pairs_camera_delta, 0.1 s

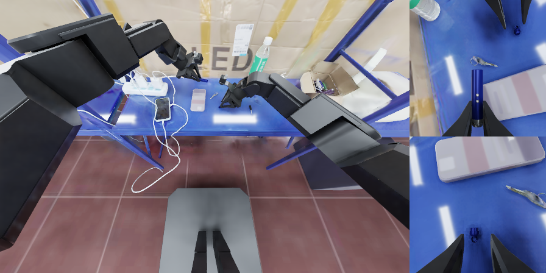R 90 -163 566, -58 23 78, 29 -84 46, 29. L -30 -274 541, 63 27 72, -32 94 -7, 11. Base. Camera 446, 0 -49 -87

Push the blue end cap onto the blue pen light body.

R: position x=-1 y=+2 z=+4 rotation rx=+0.2 ry=+0.0 rz=+0.0 grip=+1 | L: position x=+0 y=+0 z=+0 rotation rx=-0.1 ry=+0.0 rz=-0.1 grip=-11
